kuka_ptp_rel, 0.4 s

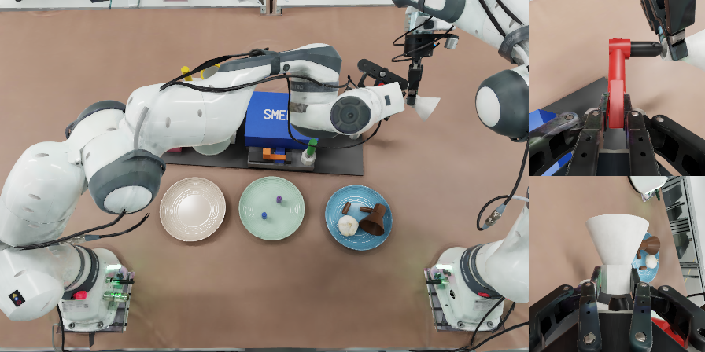R joints 23 37 -17 -82 16 68 120, 462 -385 186, -77 1 -63, -58 39 71, 36. L joints -54 48 -18 -69 57 144 -65, 428 -255 224, 55 -37 -75, -56 -83 0, 14. Camera -81 26 1034, 34 1 -94, 0 -100 -1

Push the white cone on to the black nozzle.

R: PTP_REL {A1 0.07, A2 1.12, A3 0.23, A4 2.12, A5 1.29, A6 -0.47, A7 0.92}
R: GRIP(0.4)
L: GRIP(0.2)
